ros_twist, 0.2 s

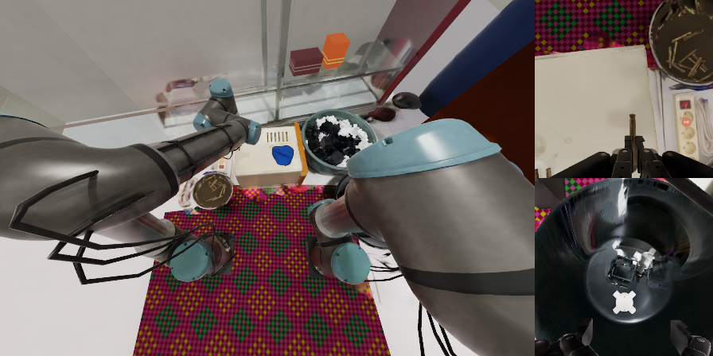R 227 -571 94, -1 0 -100, 100 -8 -1, 87. L 534 169 83, -2 -3 -100, 2 100 -3, 7. Camera 67 9 747, 38 1 -93, 2 -100 -1

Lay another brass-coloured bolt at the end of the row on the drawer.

right_twist: {linear: {x: 0.000, y: 0.000, z: 0.000}, angular: {x: 0.00, y: 0.00, z: 0.00}}
right_gripper: {position: 0.088}
left_twist: {linear: {x: 0.190, y: -0.229, z: -0.104}, angular: {x: 0.00, y: -0.02, z: 0.13}}
left_gripper: {position: 0.000}
